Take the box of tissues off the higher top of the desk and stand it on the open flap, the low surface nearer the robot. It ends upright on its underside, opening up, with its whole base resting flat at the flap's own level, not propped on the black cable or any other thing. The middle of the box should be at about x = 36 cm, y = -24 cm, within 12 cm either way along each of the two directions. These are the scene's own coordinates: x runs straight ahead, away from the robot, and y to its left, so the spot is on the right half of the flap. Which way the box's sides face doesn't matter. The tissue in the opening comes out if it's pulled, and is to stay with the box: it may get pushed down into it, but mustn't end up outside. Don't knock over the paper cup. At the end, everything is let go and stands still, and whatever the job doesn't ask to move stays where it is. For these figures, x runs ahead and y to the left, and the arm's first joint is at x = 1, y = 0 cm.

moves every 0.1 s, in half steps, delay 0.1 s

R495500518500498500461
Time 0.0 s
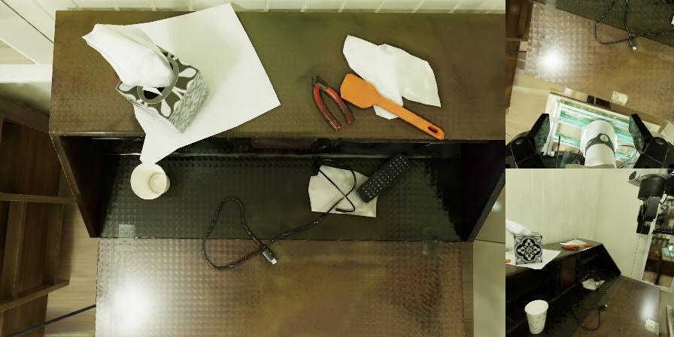C585 R483662186492600498595508529089e517606072

R491498534502496501461
R481496574505488503464
R472492607507482504473
R462488646511472506483
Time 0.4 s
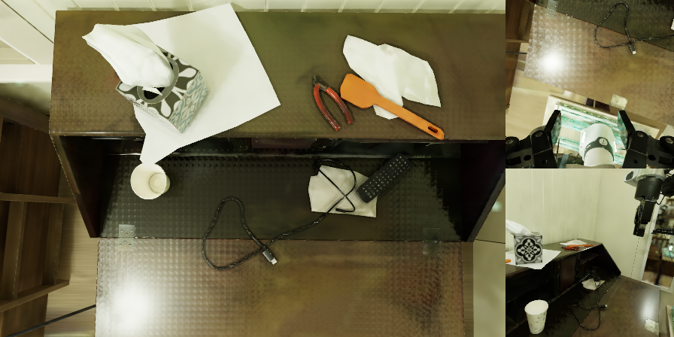C585 R481662192491600501594508532058e516604078

R456488674511464506492
R454488691512458507500
R453488700515452506500
R452488703517450507500
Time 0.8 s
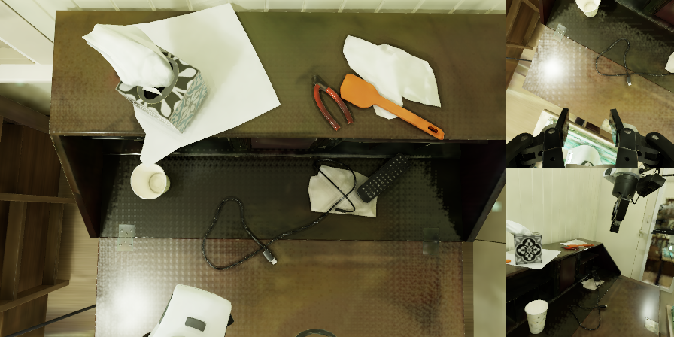C585 R475661213488599506588508547049e514599092

R452488703519448508500
R450488702519448508500
R447488703518448509500
R444492704517450511500
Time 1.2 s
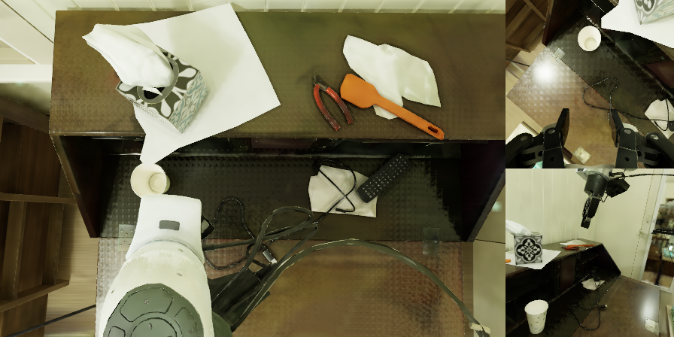C585 R469661243482598512571504571049e510598119

R442494705517454511500
R444502697513462509500
R445508691512468507500
R450514668508478507500
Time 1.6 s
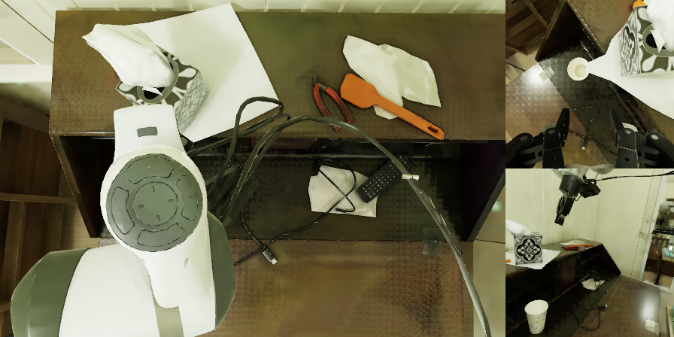C585 R463661266476596515557501582049e505603139

R456516649503486504500
R462518621500492504500
R468516601500494504500
R475512575501494503500
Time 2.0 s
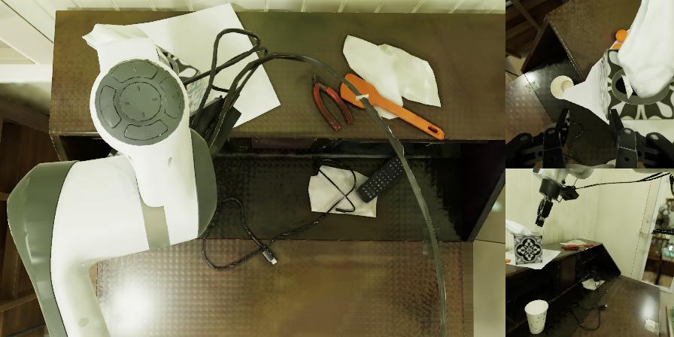C585 R456666288475595516551499586049e500615159

R479508555
R486500534
R490494519
R493490510
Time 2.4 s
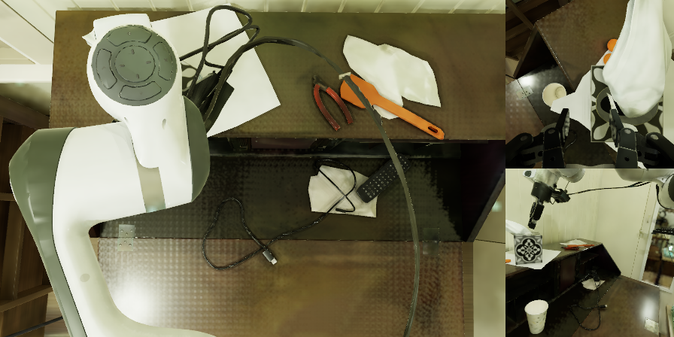C585 R454669294474595516551499586049e499622167

R495490504
R496492503
R497494501
R496498503
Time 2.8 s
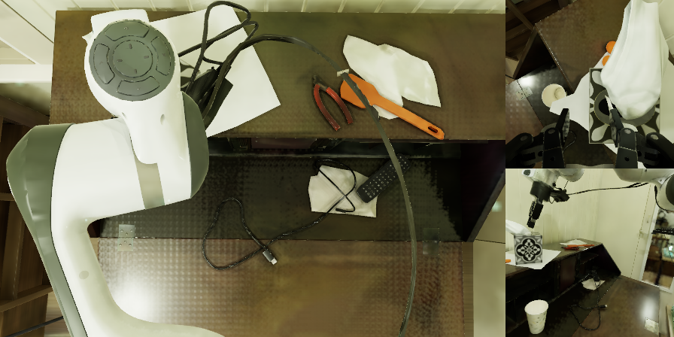C585 R454668294474595516550499586049e498623168

hold
hold
hold
hold
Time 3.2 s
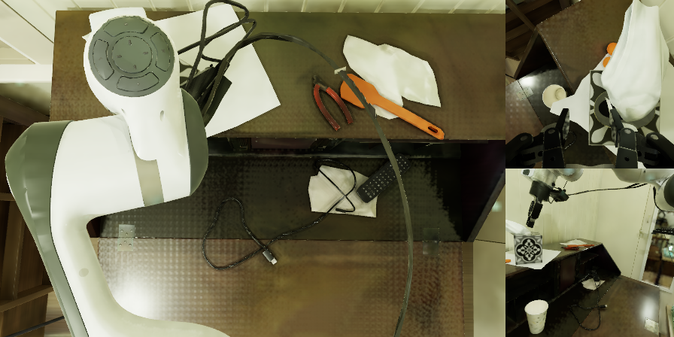C585 R453668295474595516550500587049e498624169

hold
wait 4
R501512498
R501526498
R497546501
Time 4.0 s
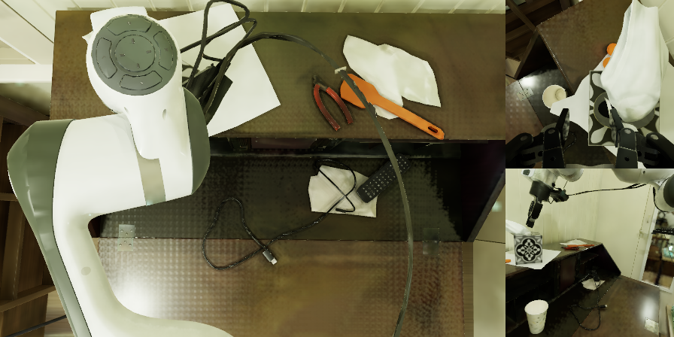C585 R454668295473595515549500587049e498624169

R494560506
R491564509
R487562511
R488552509
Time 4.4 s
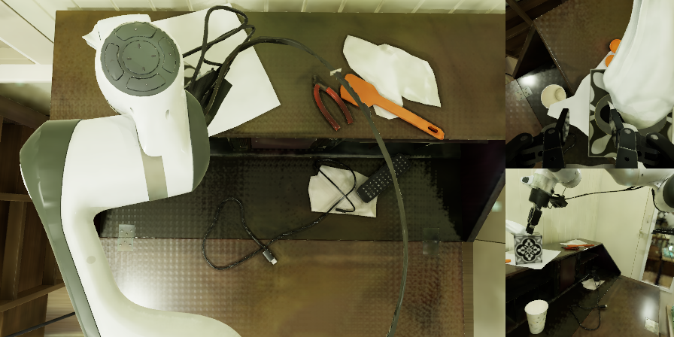C585 R453675295473595514549501587049e498625169

R489544508
R490530506
R493522505
R494514503
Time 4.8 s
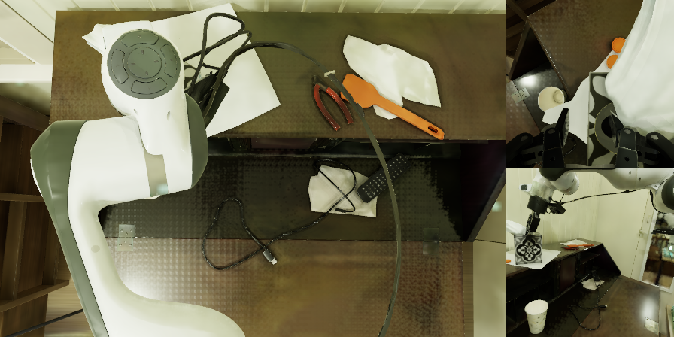C585 R452682296473595513549502587049e498626170

R495508504
R495506504
R496506503
R496506503
R496506503
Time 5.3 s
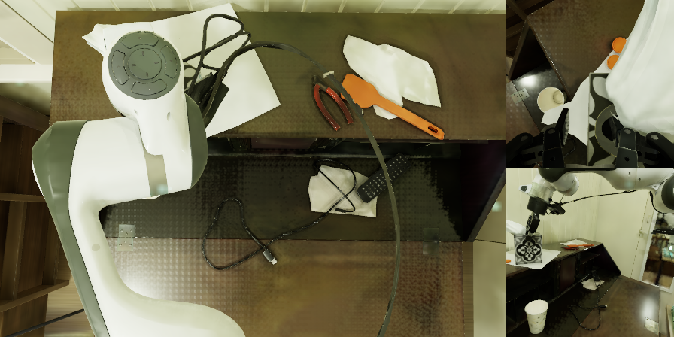C585 R451682296473595514549501587049e498626170

R496504500
hold
R500498496
R505496496
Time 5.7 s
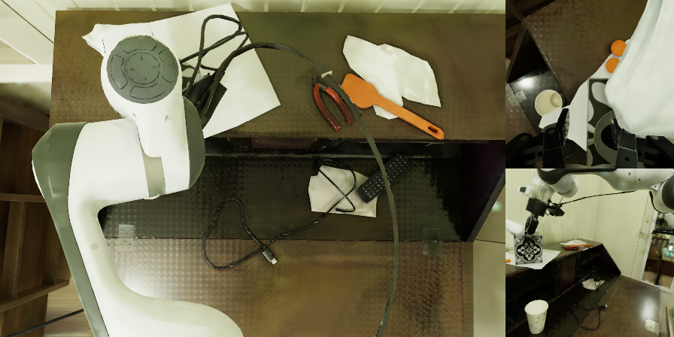C585 R450683297473595515549500587049e497625170

R506494497
R506496497
R504498497
hold
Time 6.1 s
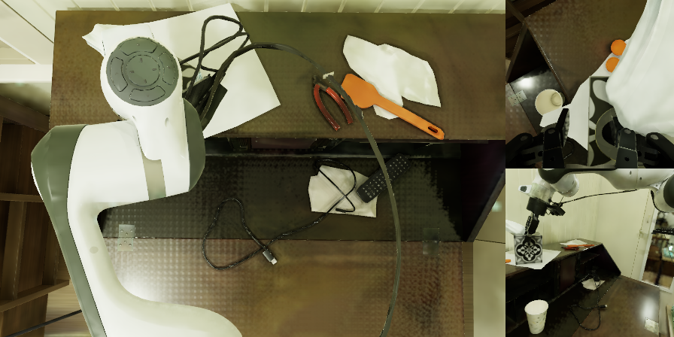C585 R451682296473595516550500587049e497625169

hold
hold
hold
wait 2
R501500503499500502460
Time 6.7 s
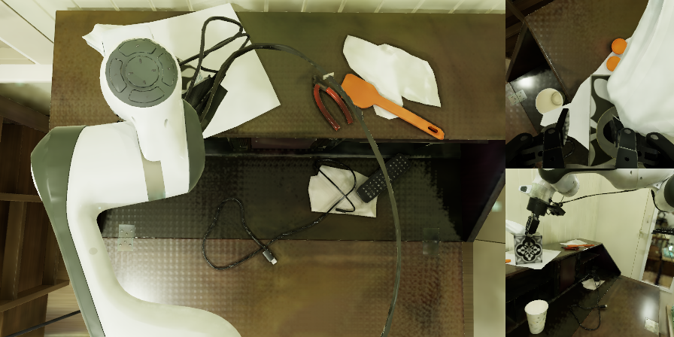C585 R451683296473595515550500587049e497624169

R501500503499500502460
R501500503500500500460
R501500503500500500464
R499500502500500500474
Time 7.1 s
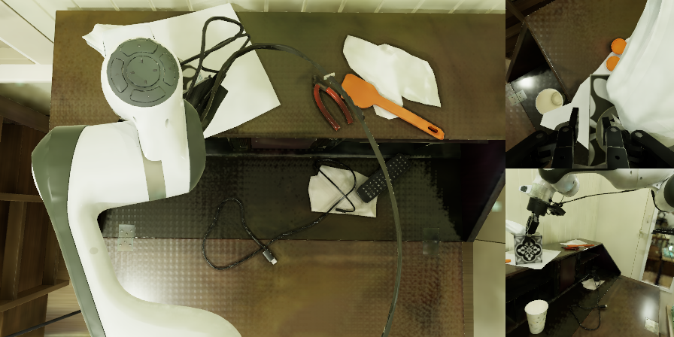C585 R451683296473595515550500587018e497624169

R499500502500500500483
R499500502500500500492
hold
hold
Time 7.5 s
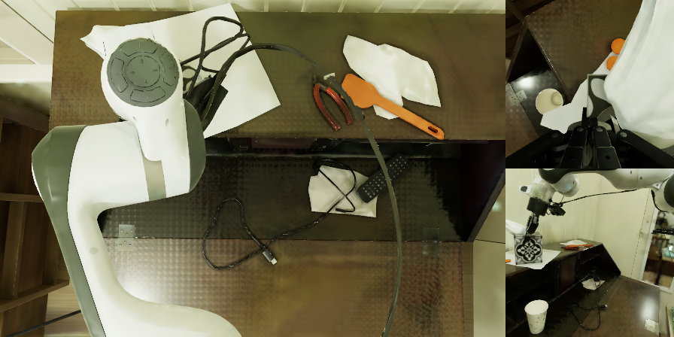C585 R451683296473595515550500587004e497624169

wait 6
R500484500
R500468500
R503446490
R507430479
R510438473
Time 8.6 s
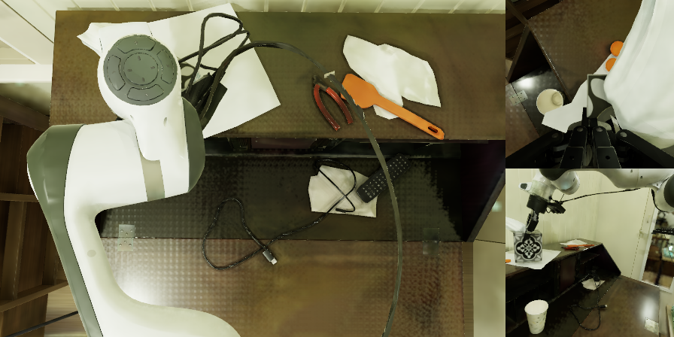C585 R451679296473595516549500587004e498624169

R513448468
R512466473
R512482477
R510492481
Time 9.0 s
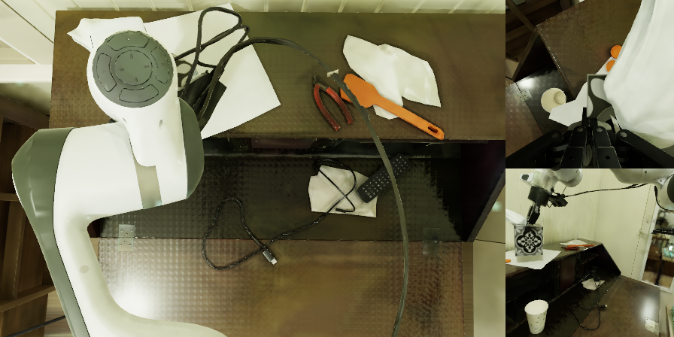C585 R451672294472595516548499587004e498622167

R511496483
R511496483
R511496483
R509496484
R508496486
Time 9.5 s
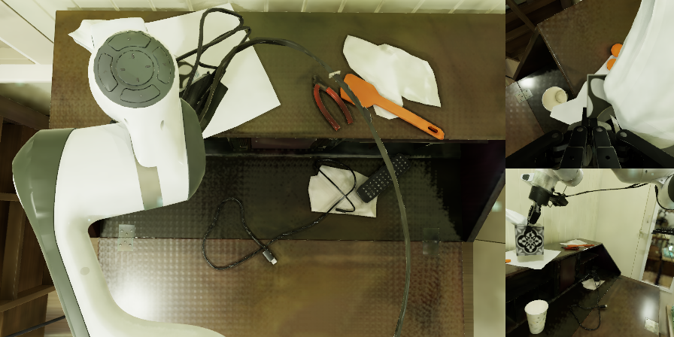C585 R452672293473595516549500587004e498622167

R503496490
R501498494
hold
hold
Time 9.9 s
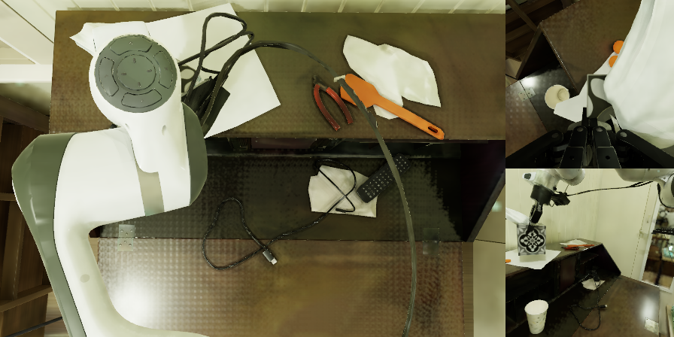C585 R452671292473595515550500587004e499620165

R500502504
R500502504
R500500504
R500500504
R500500504
R500500504
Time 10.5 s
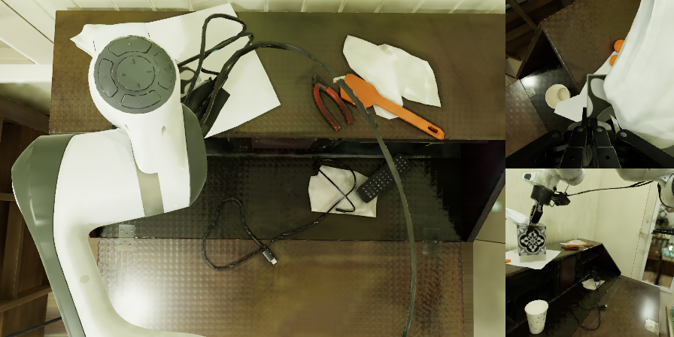C585 R452671291473595515550500587004e499620165

R499500506
R499500506
R510498490
R520494475500502500497
R543492441500504500497
R565488410502506501497
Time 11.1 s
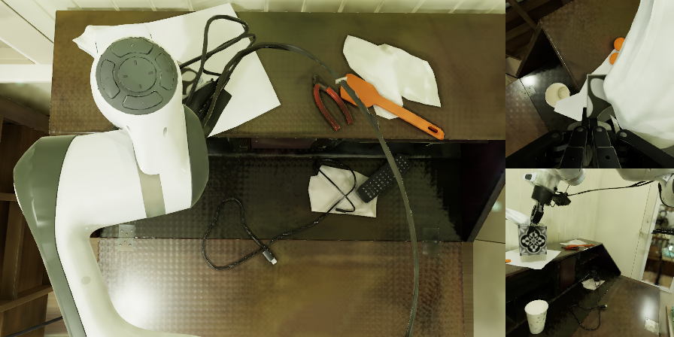C585 R454671290474595515551501586004e500617162

R592488375502510501497
R613490345501512503497
R629498329501514503497
R637508322501514503497
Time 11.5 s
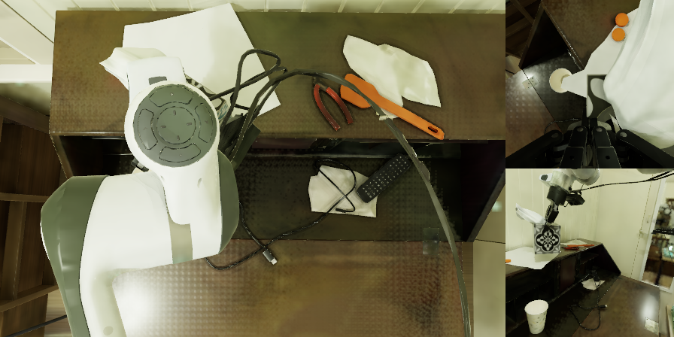C585 R468669275476596516556500583004e505606146

R641520324503516504497
R641528331503518506497
R639536339503518506497
R639540348505520507497
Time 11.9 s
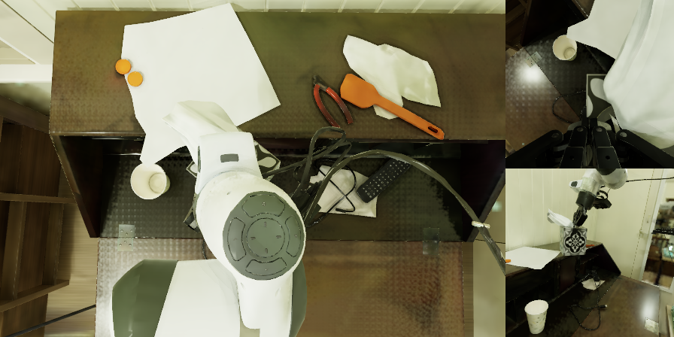C585 R490672253478596517564501576004e511598123

R637548356506520506497
R638552363506520506497
R637562369507520504497
R637566376507518504497
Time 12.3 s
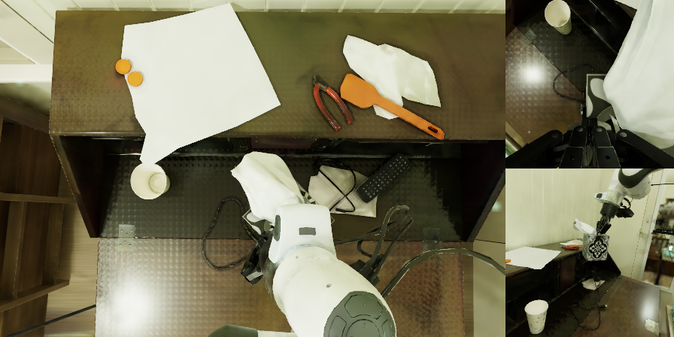C585 R509679236479596518572502569004e515597105

R635576384507518504497
R631584391507518504497
R627594400508516502497
R621604406508516502497
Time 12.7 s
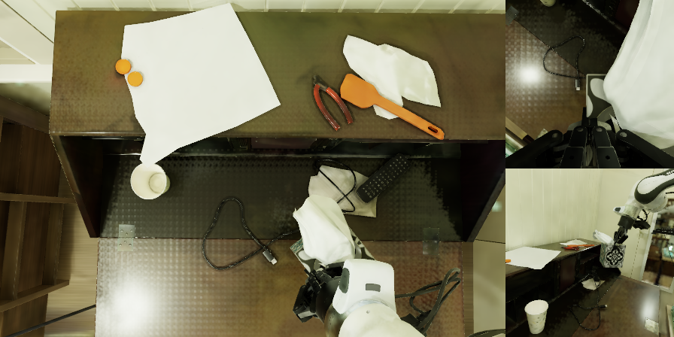C585 R533693217481596521580503560004e516599092

R612616415508514502497
R605628423508512502497
R591638436506510501497
R584646445504508500497
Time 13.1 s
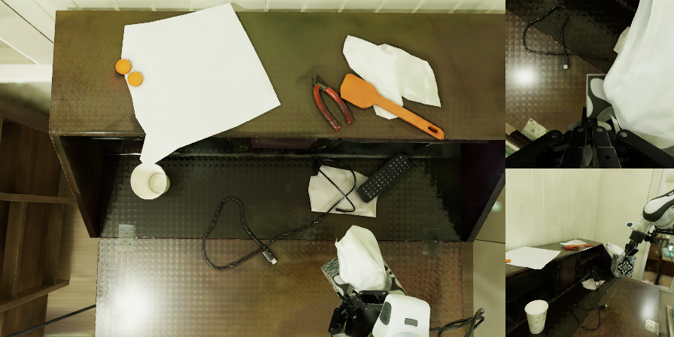C585 R549712204482595524585502553004e517599091

R566642463
R554636477
R536618492
R530604500
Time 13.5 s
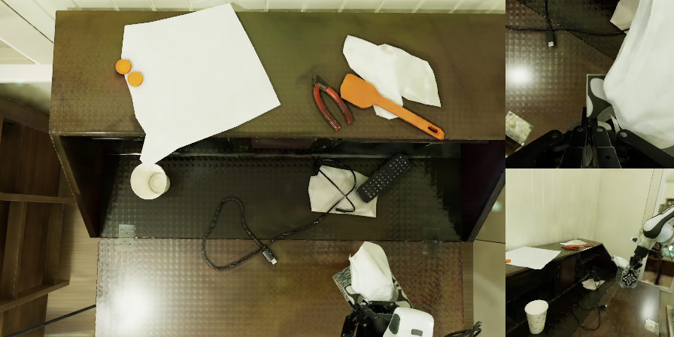C585 R557732197482595525586503552004e522598101

R525582504
R521564507
R522546510
R523534512
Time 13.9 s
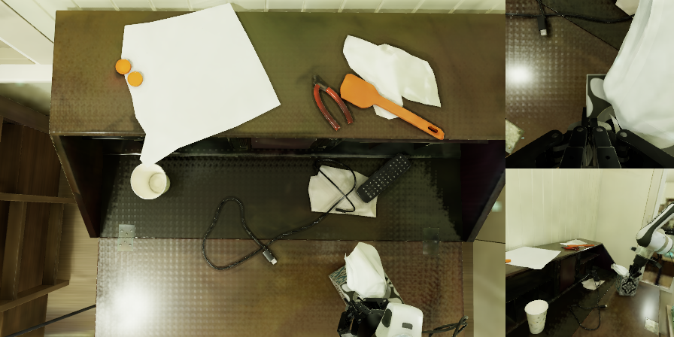C585 R557743196481595524585504552004e525598113

R525524513
R526520512
R524514511
R524510511
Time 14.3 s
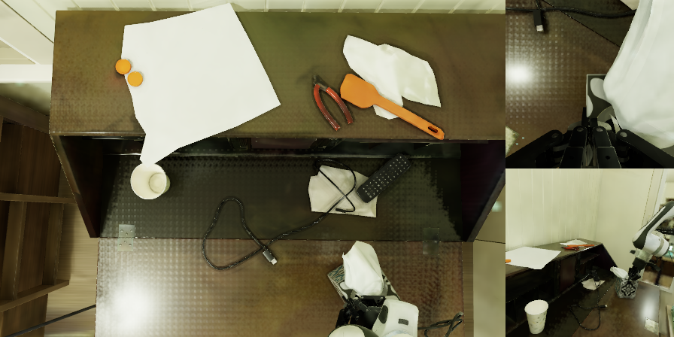C585 R557747197481595524585504552004e524598120

R522504510
R520504509
R519504508
R519504508
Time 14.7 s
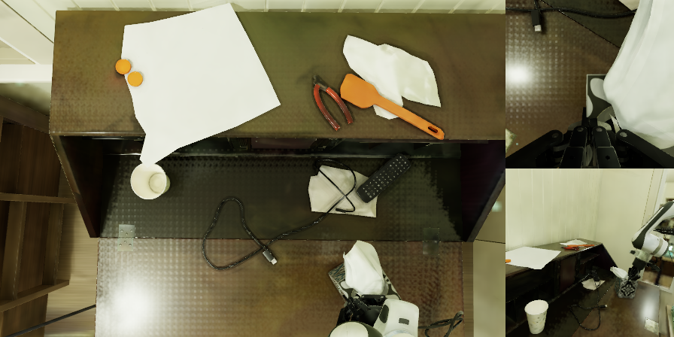C585 R557747197481595524585503552004e524598121

R519504508
R519504508
R518504505
R516504504
R514504503
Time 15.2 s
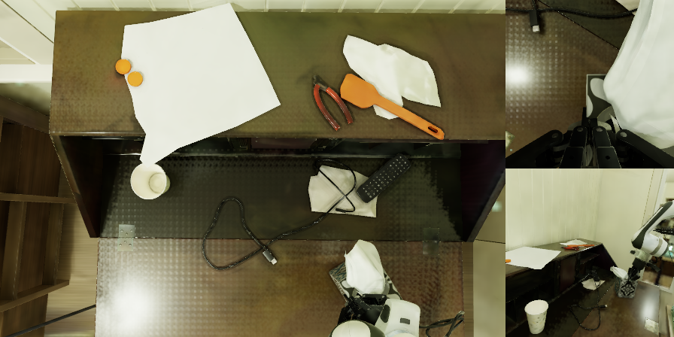C585 R558747197482595525585503552004e524598122

R514504503
R511504501
R510504499
R508504498
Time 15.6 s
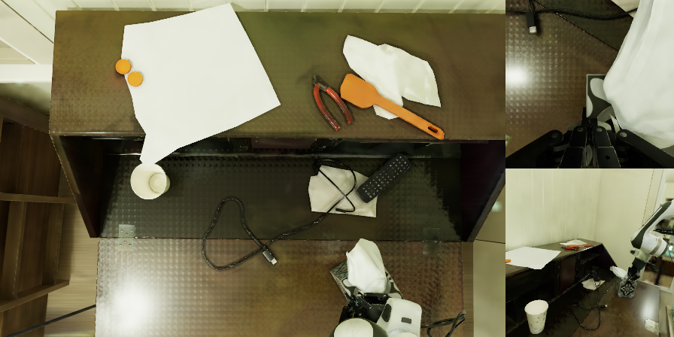C585 R559747198482595526586502552004e524599122

R500500500
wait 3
R500500500500500500537
R500500500500500500537
R498500499500500500533
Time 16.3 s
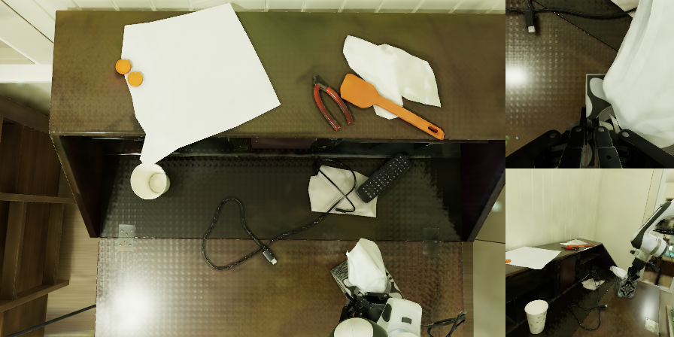C585 R559748198483595526586501552016e524599123

R496498500501500503525
R495496502501500503516
R495494502501500503507
R495494502
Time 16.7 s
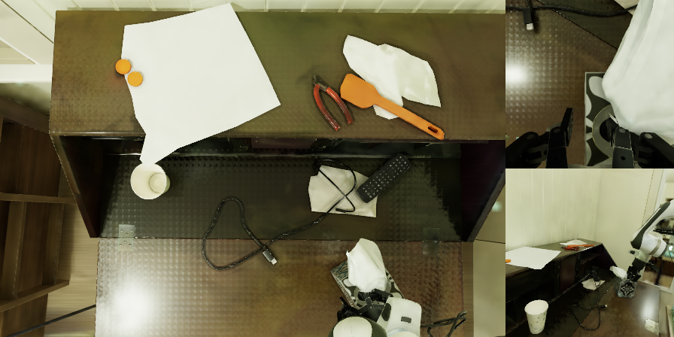C585 R560748198483595525586501552041e524599123

R495496502
R495496502
R496496500
R496496500
R496496500
R496496500
R500486496
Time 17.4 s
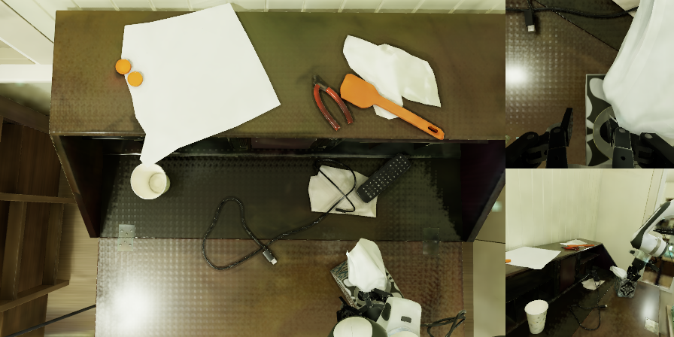C585 R559748198483595525585502552041e524599123

R505476491
R509454484
R508438477
R505414473
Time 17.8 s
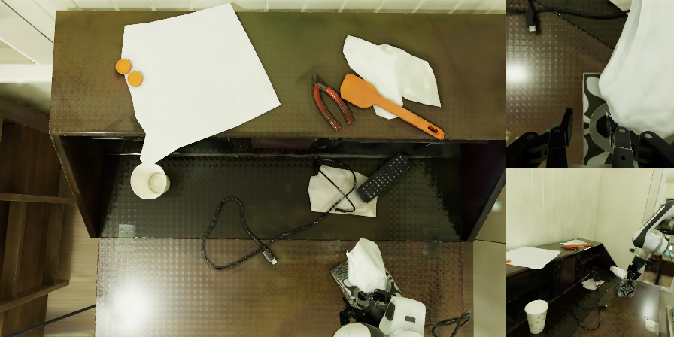C585 R561743198483596524585503552041e525598116

R503396470
R499394472506502501500
R498398474
R494424478
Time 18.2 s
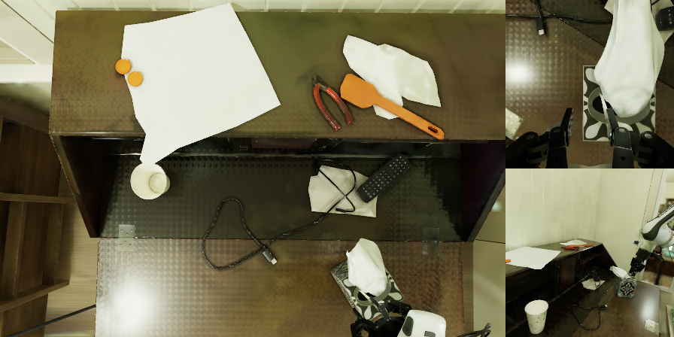C585 R564728195482595525586502552041e523598099

R492448482
R489476487
R488494489
R490506490
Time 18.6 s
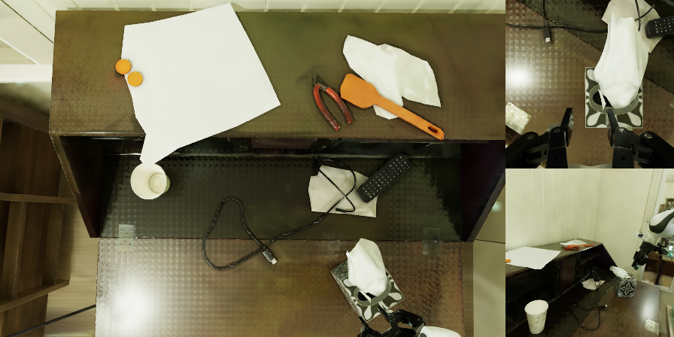C585 R563721194482594528586502551041e520599090

R491510491
R493510492
R495508493
R497508494
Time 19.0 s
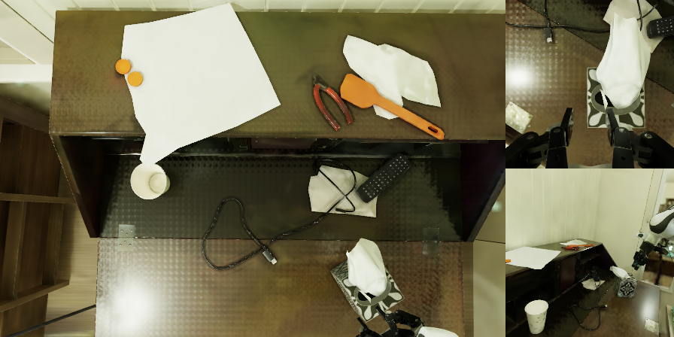C585 R563721193482595527586502552041e520600089

R497506496
hold
hold
hold
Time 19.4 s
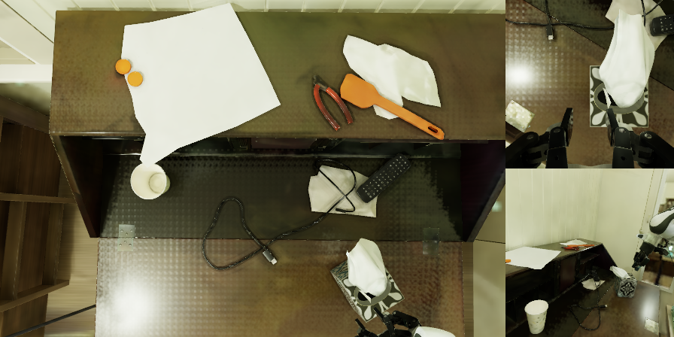C585 R562722193482595526586502552041e519599089

hold
hold
hold
hold
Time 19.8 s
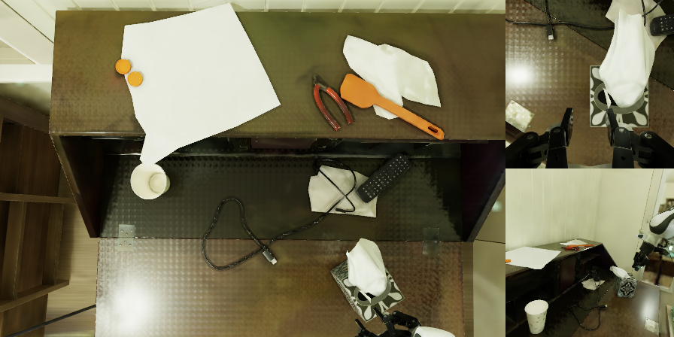C585 R562722192482595526586502552041e519599089

hold
hold
hold
hold
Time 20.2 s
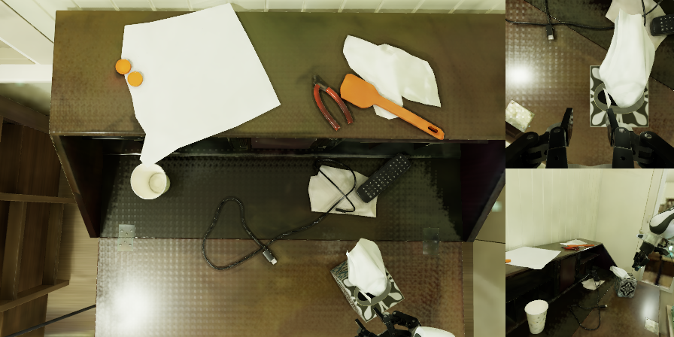C585 R562722192482595526586502552041e519599089

hold
hold
hold
hold
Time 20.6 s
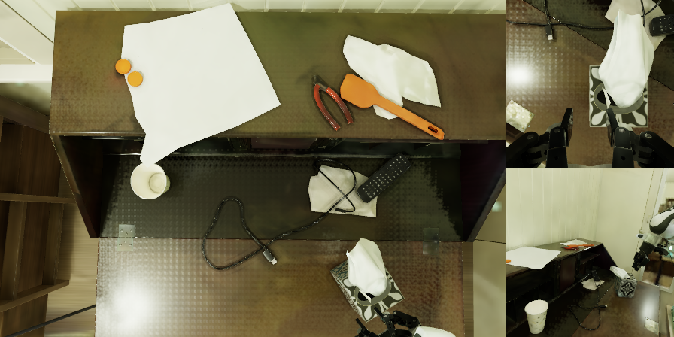C585 R562722193482595526586502552041e519599089

done
